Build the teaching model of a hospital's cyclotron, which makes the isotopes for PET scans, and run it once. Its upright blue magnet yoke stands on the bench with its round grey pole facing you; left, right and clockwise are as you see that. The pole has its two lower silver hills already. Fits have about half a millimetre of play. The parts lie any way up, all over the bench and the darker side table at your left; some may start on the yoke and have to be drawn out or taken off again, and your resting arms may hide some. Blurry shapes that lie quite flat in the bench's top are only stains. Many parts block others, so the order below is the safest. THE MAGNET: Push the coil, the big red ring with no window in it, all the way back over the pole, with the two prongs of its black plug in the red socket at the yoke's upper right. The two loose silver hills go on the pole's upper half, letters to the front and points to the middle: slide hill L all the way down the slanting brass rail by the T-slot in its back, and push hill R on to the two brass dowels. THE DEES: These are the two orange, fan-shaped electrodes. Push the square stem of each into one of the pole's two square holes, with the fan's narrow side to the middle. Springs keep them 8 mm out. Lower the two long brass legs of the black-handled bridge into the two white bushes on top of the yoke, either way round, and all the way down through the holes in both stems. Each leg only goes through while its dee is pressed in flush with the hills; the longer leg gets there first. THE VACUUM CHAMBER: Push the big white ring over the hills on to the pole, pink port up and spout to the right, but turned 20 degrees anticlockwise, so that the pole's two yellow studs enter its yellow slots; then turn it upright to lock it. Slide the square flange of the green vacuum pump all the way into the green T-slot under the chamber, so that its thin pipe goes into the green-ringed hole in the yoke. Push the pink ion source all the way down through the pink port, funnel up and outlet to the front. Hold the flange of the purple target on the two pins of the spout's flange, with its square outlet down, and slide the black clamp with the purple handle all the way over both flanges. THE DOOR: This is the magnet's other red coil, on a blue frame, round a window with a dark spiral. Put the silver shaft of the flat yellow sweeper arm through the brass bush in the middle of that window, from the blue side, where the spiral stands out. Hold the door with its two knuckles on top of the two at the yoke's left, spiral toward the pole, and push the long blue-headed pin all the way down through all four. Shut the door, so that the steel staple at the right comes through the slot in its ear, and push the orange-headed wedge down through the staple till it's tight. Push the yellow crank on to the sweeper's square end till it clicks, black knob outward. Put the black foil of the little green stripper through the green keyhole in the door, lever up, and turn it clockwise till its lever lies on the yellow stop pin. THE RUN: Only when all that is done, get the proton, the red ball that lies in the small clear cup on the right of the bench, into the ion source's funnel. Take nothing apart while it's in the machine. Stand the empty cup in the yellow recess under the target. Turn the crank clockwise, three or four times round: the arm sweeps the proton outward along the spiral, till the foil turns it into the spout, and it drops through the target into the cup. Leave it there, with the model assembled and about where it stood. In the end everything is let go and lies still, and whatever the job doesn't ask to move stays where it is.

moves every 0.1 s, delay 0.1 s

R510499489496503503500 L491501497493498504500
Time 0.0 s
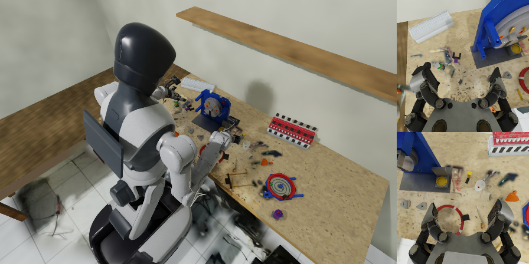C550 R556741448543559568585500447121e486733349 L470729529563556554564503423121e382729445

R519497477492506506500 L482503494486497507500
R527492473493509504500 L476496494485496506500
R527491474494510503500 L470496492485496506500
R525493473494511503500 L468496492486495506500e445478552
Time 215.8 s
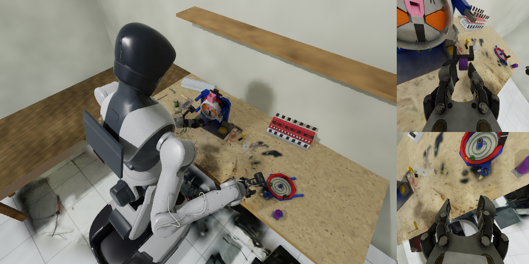C550 R575754368558567546533532411063e466711311 L512750478595526517528455415021e376728450

R518510469495505493500
R518510471495505493500
R518511471496505494500
R518511472496504494500
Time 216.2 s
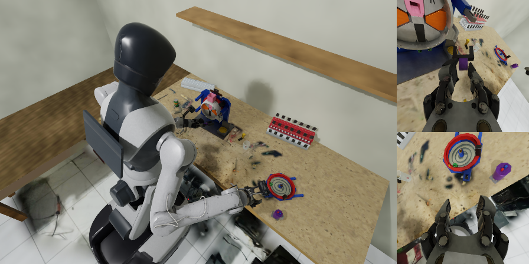C550 R582759357568563537530522407063e465712312 L512750478595526517528455415021e376728450

R519511472495504493500
R521511474495505493500
R522513475495505493500
R513508487497502496500
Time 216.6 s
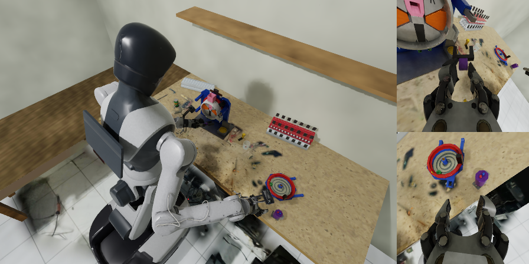C550 R591763345577558528525512404063e467714313 L512750478595526517528455415021e376728450

R511508491497502497500
R515508489496503495500
R515510488497503495500
R509506494498501497500
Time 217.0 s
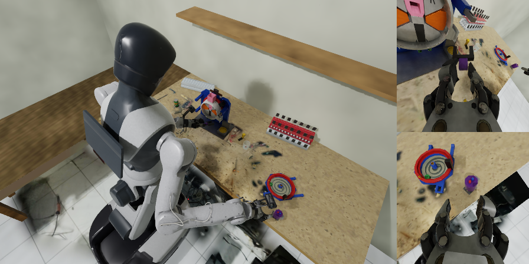C550 R596767340582554521521506403063e470716315 L512750478595526517528455415021e376728450

R508505498498501498500
R510505499498501497500
R509505499498501498500
R507505499499501498500
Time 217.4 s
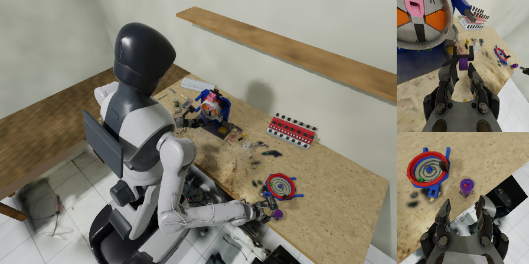C550 R600769338584551518520503402063e472718316 L512750478595526517528455415021e376728450

R507503499499501498500
R506504499498501499500
R507503499498501498500
R507504499
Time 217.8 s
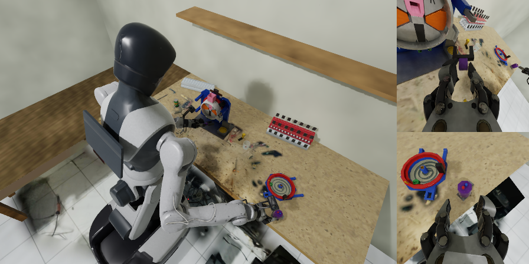C550 R602770338586549516518500402063e474719317 L512750478595526517528455415021e376728450

R504503499
Re500503504
Re499503504
hold
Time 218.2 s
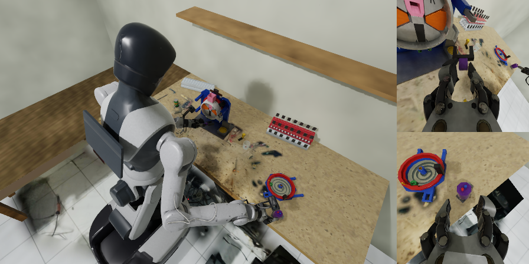C550 R604771338586548515518499402063e475720318 L512750478595526517528455415021e376728450

hold
hold
R507505501
R513509502499499499500
R516509504
